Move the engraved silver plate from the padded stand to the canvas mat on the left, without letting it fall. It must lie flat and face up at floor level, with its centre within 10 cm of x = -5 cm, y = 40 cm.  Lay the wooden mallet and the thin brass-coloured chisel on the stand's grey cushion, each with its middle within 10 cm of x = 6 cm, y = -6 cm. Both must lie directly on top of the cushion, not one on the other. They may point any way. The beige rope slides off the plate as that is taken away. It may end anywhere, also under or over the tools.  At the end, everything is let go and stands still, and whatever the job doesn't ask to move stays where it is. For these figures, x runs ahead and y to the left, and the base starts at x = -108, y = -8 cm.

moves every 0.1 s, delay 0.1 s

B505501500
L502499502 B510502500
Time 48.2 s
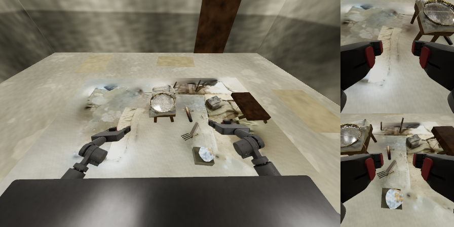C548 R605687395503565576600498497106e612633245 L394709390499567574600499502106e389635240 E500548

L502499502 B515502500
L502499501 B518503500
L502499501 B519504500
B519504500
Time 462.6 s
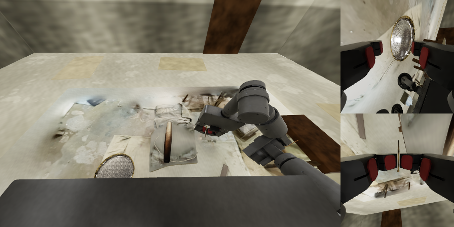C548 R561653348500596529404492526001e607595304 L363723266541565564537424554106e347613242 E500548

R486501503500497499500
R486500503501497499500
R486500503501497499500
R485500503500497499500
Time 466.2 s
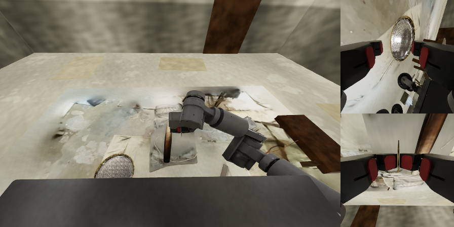C548 R523664356499595532400500498001e581591303 L363723266541565564537424554106e347613242 E500548

R500505501
R500505500
R500504500
R500504501
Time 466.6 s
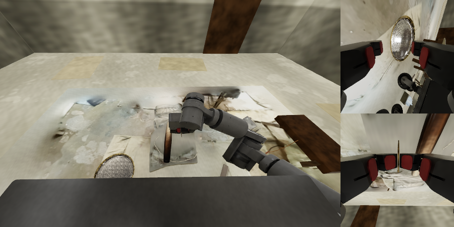C548 R523666356499595532400500498001e581592302 L363723266541565564537424554106e347613242 E500548

R500505501
R501505501
R501504501
R500504501
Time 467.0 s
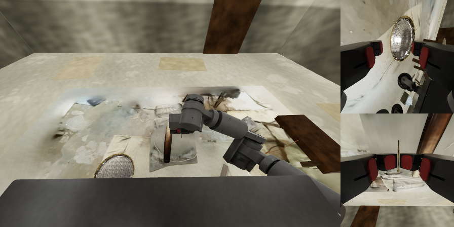C548 R523668357499595532400500498001e581593302 L363723266541565564537424554106e347613242 E500548

R499505500
R500505500
R500503501
hold
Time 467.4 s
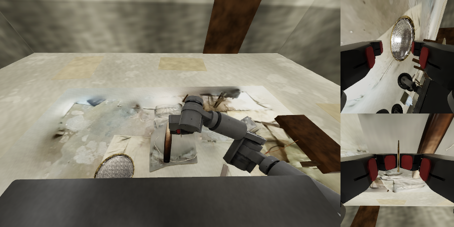C548 R523670357499595532400500498001e582593301 L363723266541565564537424554106e347613242 E500548

hold
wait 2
R500500500500500500514
R500500500500500500506
hold
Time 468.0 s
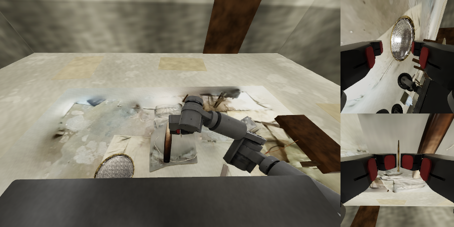C548 R523670357499595532400500498003e582593301 L363723266541565564537424554106e347613242 E500548

hold
hold
R501500500500500500505
hold
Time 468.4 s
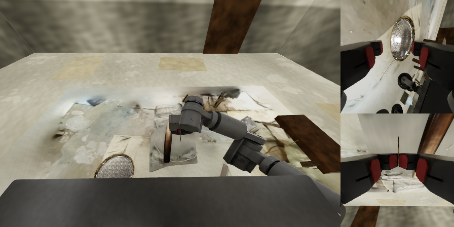C548 R523670357499595532400500498002e582593301 L363723266541565564537424554106e347613242 E500548

R500500500500500500505
hold
R500499500500500500505
R500498500500500500505
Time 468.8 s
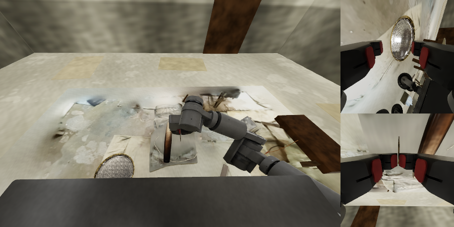C548 R523670357499595532400500498004e582593301 L363723266541565564537424554106e347613242 E500548

R500498499500500500505
hold
R500497499
R500495499500500500509
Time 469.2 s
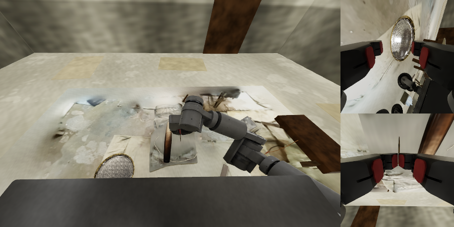C548 R524670357500595532400500498004e582593302 L363723266541565564537424554106e347613242 E500548

R500493499500500500515
R500490499500500500514
R500488498500500500510
R500487497500500500510
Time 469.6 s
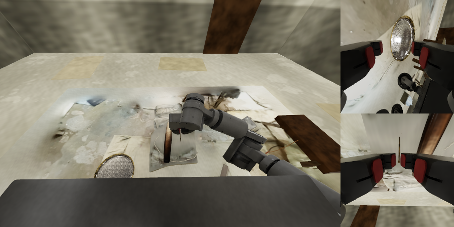C548 R524666356500595532400500497032e581592302 L363723266541565564537424554106e347613242 E500548

R500486497
R499491498
R501492498500500500534
R504489496500500500520
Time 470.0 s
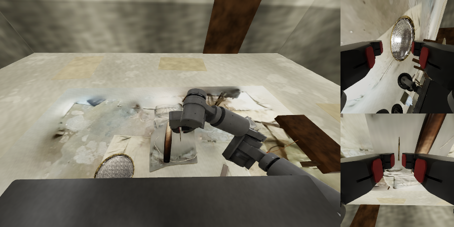C548 R524661355500595532400501497049e580589303 L363723266541565564537424554106e347613242 E500548

R505488495
R504488496500500500507
R503489496
R506491496500500501527
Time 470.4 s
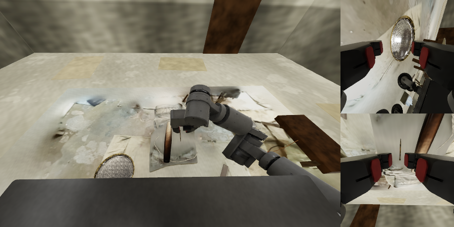C548 R526656353500595532400501497045e581588304 L363723266541565564537424554106e347613242 E500548

R509491496500500500532
R509491495500500500505
R509490495
R510491495
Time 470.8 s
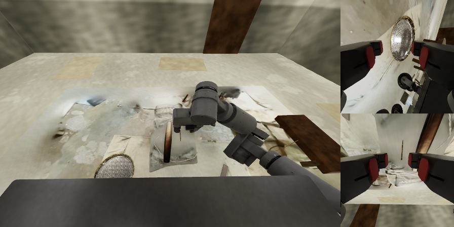C548 R529652351499595532400500496069e582588305 L363723266541565564537424554106e347613242 E500548

R508493497500501500505
R509495497500501500527
R511496496500500500524
R513496496500500500506
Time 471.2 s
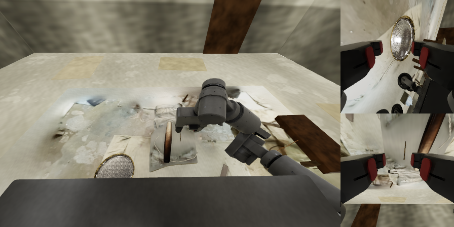C548 R533649350499594533400500497104e584588305 L363723266541565564537424554106e347613242 E500548

R514495496
R513495496
R513496495
R510497496
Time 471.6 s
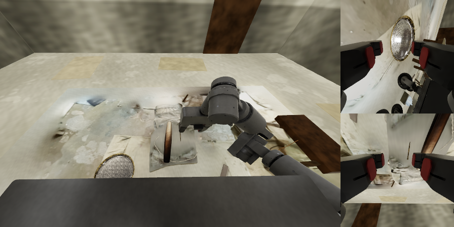C548 R538647349499594533400500497102e588589306 L363723266541565564537424554106e347613242 E500548

R511498497500500500505
R512498496500500500509e512498503
R512498496e512496503
R512498497
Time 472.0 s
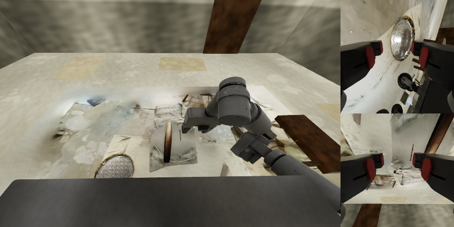C548 R543646347499595532400500497106e591589306 L363723266541565564537424554106e347613242 E500548

R510498497
R509498497
R509498498
R508499498
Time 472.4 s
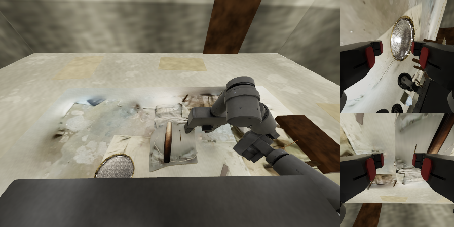C548 R547645346499594533400500497106e594589307 L363723266541565564537424554106e347613242 E500548

R505499498
R505500498e508495503
R506500498e509495503
R506500498
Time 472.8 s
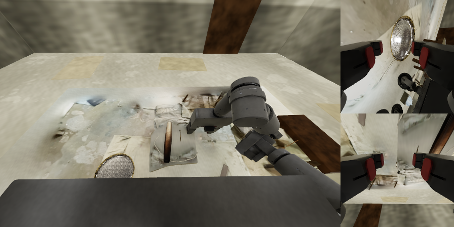C548 R550645345499595532400500497106e596589307 L363723266541565564537424554106e347613242 E500548

R504499499
R504499499
R505499499
R505500499
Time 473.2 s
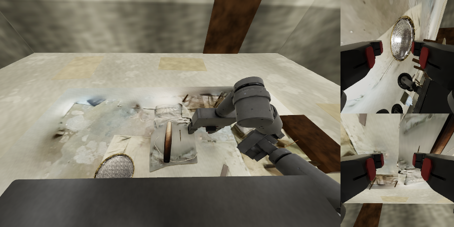C548 R551645345499595533400500497106e598589307 L363723266541565564537424554106e347613242 E500548

R505500499
R504500499
R504500499
R505499499e506497502
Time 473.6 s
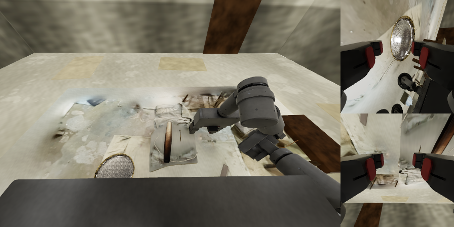C548 R553644345499594533400500497106e600589307 L363723266541565564537424554106e347613242 E500548

R505499499e506497502
R505500498
R502500499
hold
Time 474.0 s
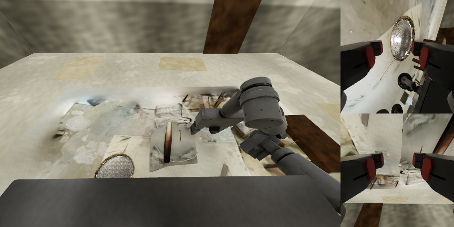C548 R555644344499595533400500497106e601589307 L363723266541565564537424554106e347613242 E500548

hold
hold
hold
hold
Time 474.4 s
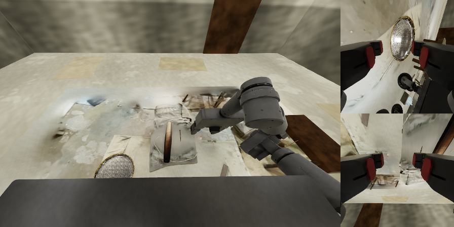C548 R555644344499595533400500497106e602589307 L363723266541565564537424554106e347613242 E500548

hold
hold
hold
hold
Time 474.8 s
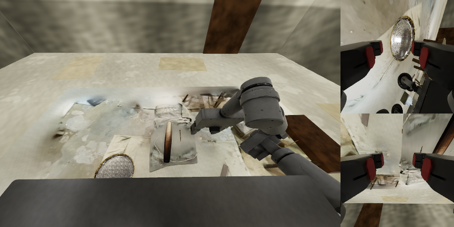C548 R555644344499595533400500497106e602589307 L363723266541565564537424554106e347613242 E500548

hold
hold
hold
hold
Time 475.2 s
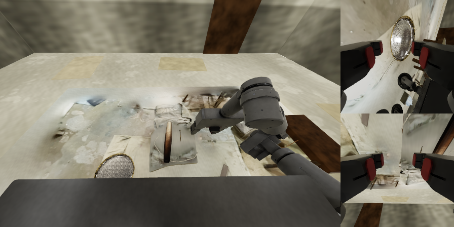C548 R555644344499595533400500497106e602589307 L363723266541565564537424554106e347613242 E500548

done
